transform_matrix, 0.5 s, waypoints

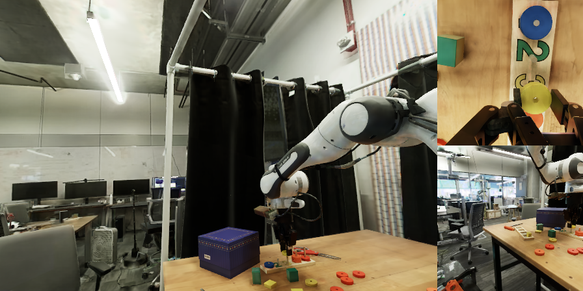R 682 -89 59, 0 0 -100, 99 -13 0, 35. Camera -44 499 369, 91 -40 14, -40 -92 -5
matrix: 0.134 0.991 0.000 0.682 0.991 -0.134 0.003 -0.089 0.003 0.000 -1.000 0.059; gripper: 0.035

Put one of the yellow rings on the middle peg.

matrix: 0.135 0.991 -0.004 0.680 0.991 -0.135 0.008 -0.089 0.007 -0.005 -1.000 0.061; gripper: 0.000
